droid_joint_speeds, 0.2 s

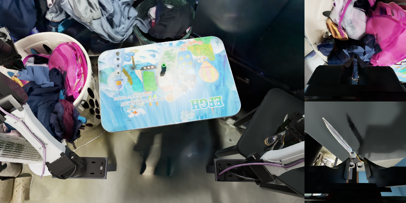R joints -55 113 52 -33 0 -5, 134 -511 497, -5 6 -100, -77 -64 0, 48. L joints 33 137 131 -73 -1 5, 394 577 644, 15 12 -98, 47 -88 -3, 9. Camera 4 -8 1355, 32 5 -95, 2 -100 -5

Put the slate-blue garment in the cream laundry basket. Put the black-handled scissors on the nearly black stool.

[-0.01, 0.15, -0.03, 0.19, -0.01, -0.02, 0.96, 0.02, 0.07, -0.14, 0.17, -0.02, 0.00, 1.00]
